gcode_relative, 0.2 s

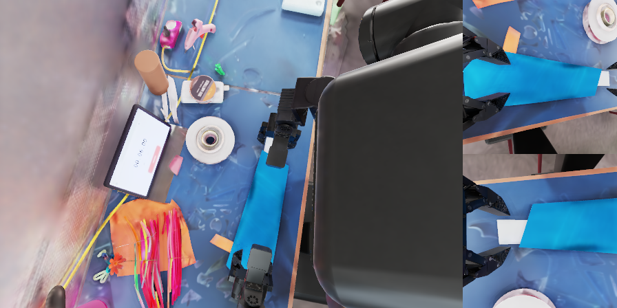R 107 -252 18, -1 2 -100, 100 -6 -1, 64. L 116 97 32, -2 -43 -90, -100 4 0, 58. Camera 187 43 925, 5 -25 -97, -98 -20 0

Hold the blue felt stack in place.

T1 G91 G1 X0.1 Y0.4 Z-5.5 A0.0 B0.0 C0.0 S63.5
T2 G91 G1 X-0.4 Y-0.5 Z-4.0 A0.0 B0.0 C0.0 S56.2
